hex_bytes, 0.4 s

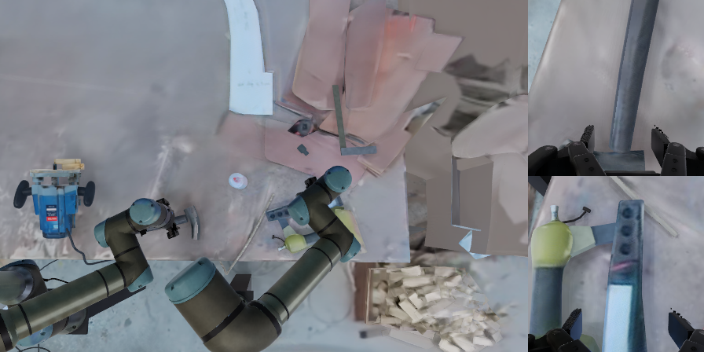R 169 1294 86, -12 98 -15, -30 11 95, 87. L -332 1322 26, 2 100 -6, -36 6 93, 62. Camera 1397, 0 99 14, 100 0 0

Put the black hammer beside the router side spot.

8008008008008008000019AF86684477B81E9574C1
